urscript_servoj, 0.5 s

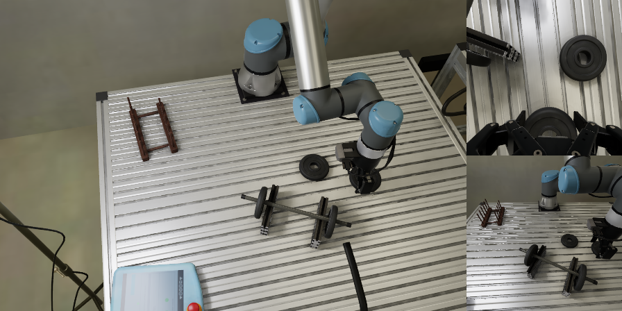R joints 94 -75 121 -136 -90 -77, 465 171 34, -1 0 -100, -99 15 1, 85. Camera 997 -316 1126, -53 12 -84, 22 98 0
servoj([1.6478, -1.3121, 2.1169, -2.3649, -1.5659, -1.3506])
rq_move(7)

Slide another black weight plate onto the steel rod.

servoj([1.6458, -1.4309, 2.0462, -2.1805, -1.5659, -1.3526])
rq_move(33)
